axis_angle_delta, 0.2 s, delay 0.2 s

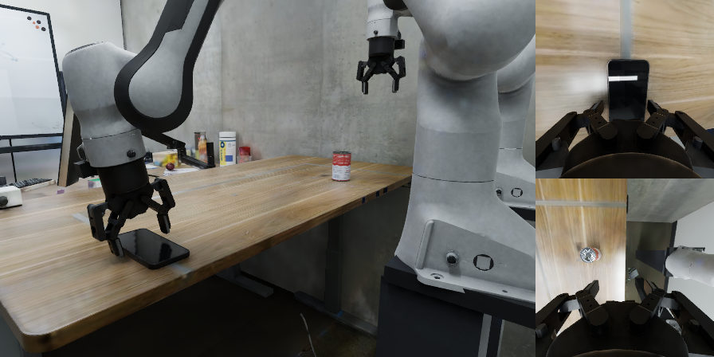R 325 -255 309, -2 -1 -100, -100 -1 2, 85. L 438 513 23, -1 -19 -98, -2 -98 19, 85. Camera -109 817 256, 63 -75 -20, -77 -64 0

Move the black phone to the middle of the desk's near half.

left position: 0.1 -1.7 -0.4; rotation: 0.85 -0.20 -0.49 2.1
